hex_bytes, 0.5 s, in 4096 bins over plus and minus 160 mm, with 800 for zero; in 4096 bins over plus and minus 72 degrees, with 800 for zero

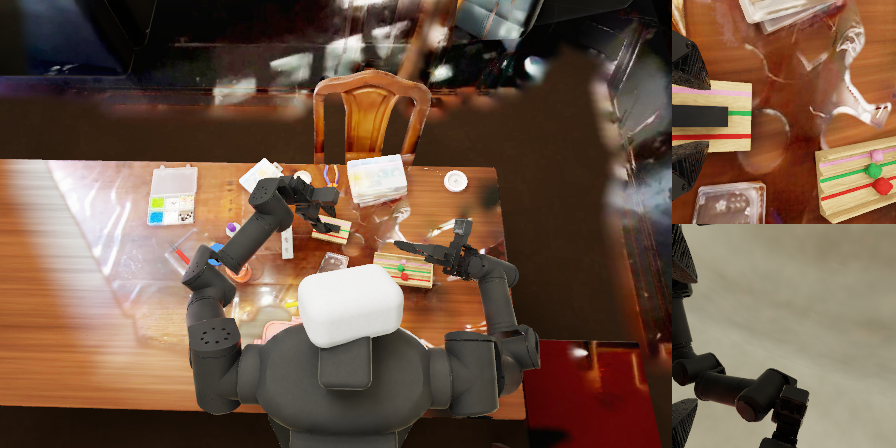R 172 1089 349, -86 -50 12, -43 82 37, 92. L -25 1274 477, 48 87 -12, -24 0 -97, 44. Camera 1345, -1 94 35, 100 1 0

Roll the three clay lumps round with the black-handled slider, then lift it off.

8008008008008008000004F38835508017FE7FE846
